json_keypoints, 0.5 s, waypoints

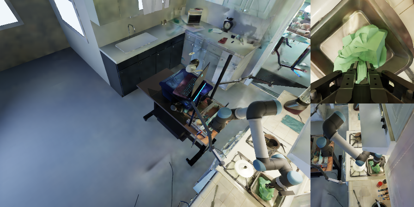R 603 -284 101, 0 0 -100, -61 -79 0, 15. Camera 203 -1107 1412, -48 43 -77, 67 75 0
{"arm": {"points": [603.5, -284.0, 220.7, 613.6, -270.1, 100.7, 592.3, -297.5, 100.8]}}

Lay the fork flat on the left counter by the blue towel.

{"arm": {"points": [485.3, -452.0, 226.7, 502.0, -439.5, 106.7, 468.2, -464.4, 106.8]}}
